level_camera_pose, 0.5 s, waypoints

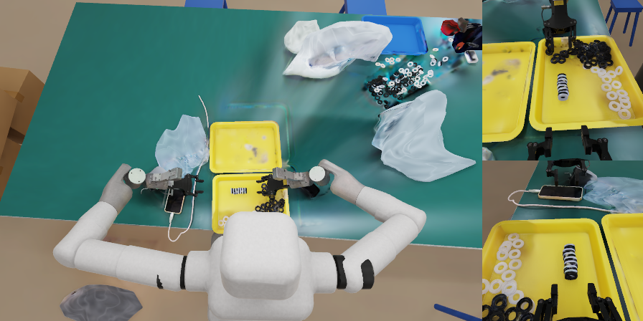R 73 1141 313, -87 49 -2, -3 0 100, 40. L -183 1112 308, 87 50 2, 3 0 -100, 39. Camera 1226, -1 93 36, 100 1 0
R518785328413549498497500600040 L454778327587550502503500400039

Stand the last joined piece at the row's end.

R518785329413549498497500600040 L454778327587550502503500400040
